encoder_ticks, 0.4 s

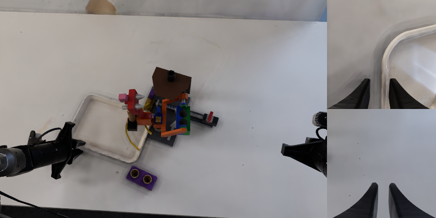R joints -11 49 -46 0 55 -1, 227 -317 249, 61 -8 -79, -10 -99 2, 12. L joints 14 95 -21 -94 30 35, 262 272 20, 44 -34 -83, 81 -26 53, 21. Camera -1 -14 873, 43 4 -90, 6 -100 -2
1925,2605,1527,2045,2669,2041,12,2207,3134,1811,979,2386,2451,21

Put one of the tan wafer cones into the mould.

1925,2605,1527,2045,2669,2041,11,2241,3094,1807,1090,2420,2349,23
